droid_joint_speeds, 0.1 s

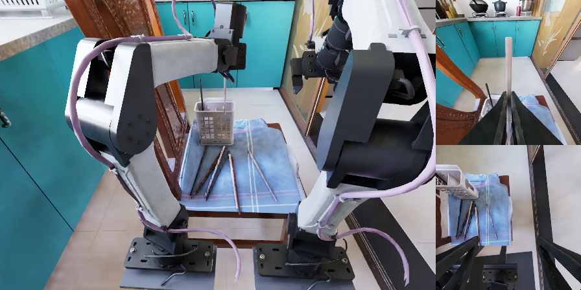R joints -12 74 92 -79 -6 -11, 279 -191 323, 49 0 -87, 1 -100 1, 90. L joints -24 83 73 -9 -27 -7, 441 33 354, 95 7 -29, 6 -100 -4, 6. Camera -240 1 556, 78 8 -62, 7 -100 -4

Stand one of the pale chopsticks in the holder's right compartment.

[0.00, 0.00, 0.00, 0.00, 0.00, 0.00, 0.00, 0.14, 0.42, 0.11, 0.60, 0.15, 0.15, 1.00]
